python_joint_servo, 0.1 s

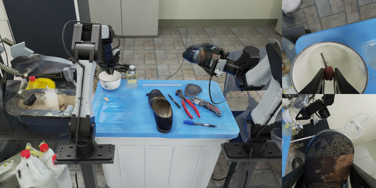R joints 1 77 22 64 -57 -67, 311 -164 241, 53 84 9, 17 -21 96, 64. L joints -6 126 107 -58 2 9, 478 253 80, 23 -6 -97, -26 -97 -1, 17. Camera -613 120 702, 82 -2 -57, -2 -100 0
right.servo_j([0.018, 1.337, 0.376, 1.124, -0.990, -1.172])
right.gripper.move(0.064)
left.servo_j([-0.105, 2.196, 1.861, -1.004, 0.031, 0.153])
left.gripper.move(0.017)

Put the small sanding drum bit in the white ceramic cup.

right.gripper.move(0.024)
left.servo_j([-0.099, 2.248, 1.787, -0.915, 0.031, 0.161])
left.gripper.move(0.000)
